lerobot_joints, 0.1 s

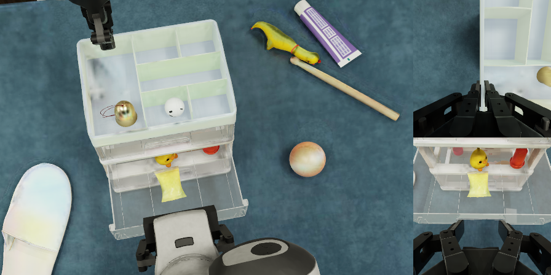R joints -34 -41 94 -168 -35 196 51, 278 46 87, 59 8 -80, 15 -99 1, 54. L joints -2 3 -8 -123 1 126 25, 536 148 237, -1 0 -100, -99 -15 1, 5. Camera 61 18 858, 44 -2 -90, -4 -100 0
{"right_j1.pos": -34.5, "right_j2.pos": -40.7, "right_j3.pos": 94.3, "right_j4.pos": -168.4, "right_j5.pos": -35.1, "right_j6.pos": 196.3, "right_j7.pos": 50.9, "right_grip.pos": 63, "left_j1.pos": -2.3, "left_j2.pos": 3.2, "left_j3.pos": -8.5, "left_j4.pos": -122.9, "left_j5.pos": 0.6, "left_j6.pos": 125.7, "left_j7.pos": 25.2, "left_grip.pos": 6}

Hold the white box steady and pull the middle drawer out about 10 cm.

{"right_j1.pos": -33.7, "right_j2.pos": -41.1, "right_j3.pos": 94.0, "right_j4.pos": -168.4, "right_j5.pos": -34.9, "right_j6.pos": 196.1, "right_j7.pos": 51.2, "right_grip.pos": 49, "left_j1.pos": -2.4, "left_j2.pos": 3.2, "left_j3.pos": -8.5, "left_j4.pos": -122.8, "left_j5.pos": 0.6, "left_j6.pos": 125.7, "left_j7.pos": 25.2, "left_grip.pos": 0}
